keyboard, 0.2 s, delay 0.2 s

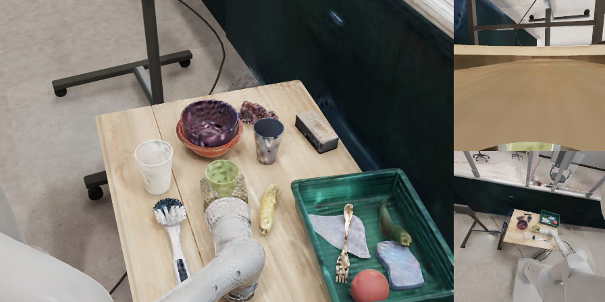R -11 934 902, -12 14 98, -99 0 -12, 71. Camera 971, 0 68 73, 100 0 0

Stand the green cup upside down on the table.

> d1 r34 s5 j2 x7
